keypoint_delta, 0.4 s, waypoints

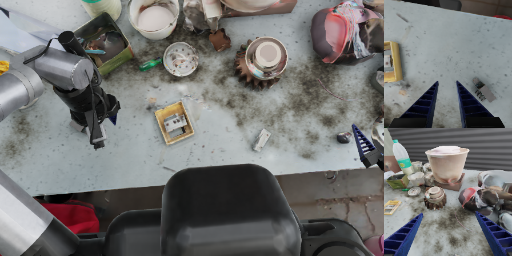R 413 770 142, -44 27 86, 89 2 45, 103. L -236 958 154, 15 93 -34, -95 4 -30, 38. Camera 1024, 0 99 15, 100 0 0

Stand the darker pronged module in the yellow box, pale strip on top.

L400506494554500505506506556
